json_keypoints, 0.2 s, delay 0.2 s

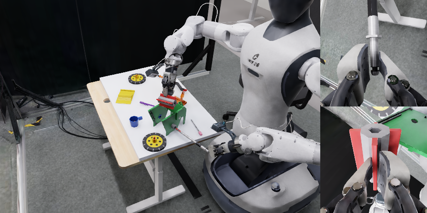R 438 -203 231, 39 38 -84, -77 -38 -52, 6. L 333 73 55, 48 -59 -65, -88 -30 -38, 11. Camera 880 695 971, -32 -71 -63, -91 41 0
{"right": {"points": [391.3, -249.0, 331.4, 447.6, -198.5, 237.3, 427.7, -208.4, 223.7]}, "left": {"points": [274.8, 144.1, 133.2, 319.3, 68.9, 49.5, 346.1, 78.1, 61.2]}}

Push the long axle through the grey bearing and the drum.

{"right": {"points": [422.1, -236.1, 336.8, 447.0, -222.8, 219.8, 428.5, -229.7, 216.7]}, "left": {"points": [274.8, 144.2, 133.1, 324.0, 70.5, 51.5, 341.5, 76.5, 59.1]}}
